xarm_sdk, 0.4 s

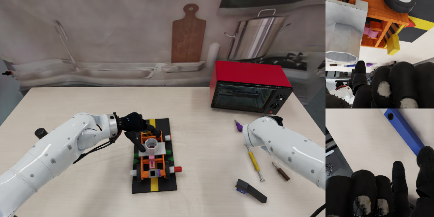R 524 -445 46, 1 -1 -100, -61 79 -1, 27, tips -6 -136 193, 0 -175 189, -4 -127 90, 6 -125 86, 10 -127 69. L 465 55 115, -33 -37 -87, 76 -65 -1, 59, tips -47 121 192, -38 192 188, -11 134 94, -1 132 79, 10 126 67. Camera 93 -15 699, 68 1 -73, 0 -100 -2
right.set_servo_cartesian([524.0, -444.8, 46.3, -179.5, 0.2, -142.6])
right.set_gripper_position(254)
right.move_thumb(-6.2, -135.7, 193.0)
right.move_index(0.3, -175.0, 188.6)
right.move_middle(-3.8, -127.0, 90.3)
right.move_ring(6.4, -125.2, 85.7)
right.move_little(10.3, -126.8, 69.3)
left.set_servo_cartesian([464.9, 54.6, 114.7, -179.2, 30.1, 49.9])
left.set_gripper_position(552)
left.move_thumb(-46.6, 120.8, 191.8)
left.move_index(-37.8, 191.8, 188.2)
left.move_middle(-11.0, 133.8, 94.4)
left.move_ring(-1.4, 131.8, 79.4)
left.move_little(9.8, 125.8, 67.1)

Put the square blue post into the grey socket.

right.set_servo_cartesian([524.0, -445.6, 32.3, -179.8, -0.2, -143.2])
right.set_gripper_position(239)
right.move_thumb(-6.2, -135.5, 193.0)
right.move_index(0.2, -175.1, 188.7)
right.move_middle(-3.8, -127.0, 90.2)
right.move_little(10.3, -126.7, 69.4)
left.set_servo_cartesian([464.9, 54.5, 114.7, -179.2, 30.1, 49.9])
left.set_gripper_position(573)
left.move_thumb(-46.2, 120.8, 191.9)
left.move_index(-37.4, 191.5, 188.2)
left.move_middle(-10.9, 133.8, 94.4)
